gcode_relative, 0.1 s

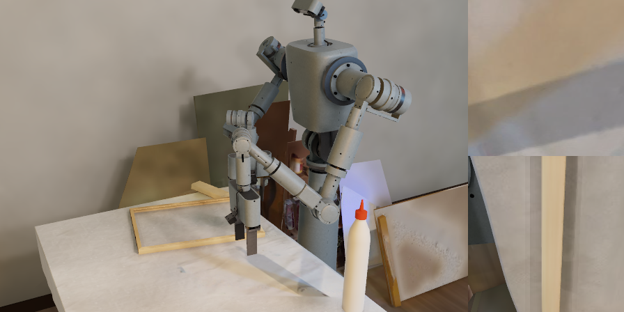R 296 45 67, 0 0 -100, 100 -7 0, 88. L 453 417 107, -4 1 -100, 0 -100 -1, 88. Camera 945 1679 875, -32 -88 -34, -94 34 0

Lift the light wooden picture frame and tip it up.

T1 G91 G1 X0.5 Y-0.9 Z-0.5 A0.0 B0.0 C0.0 S85.6
T2 G91 G1 X0.0 Y0.0 Z0.0 A0.0 B0.0 C0.0 S87.6
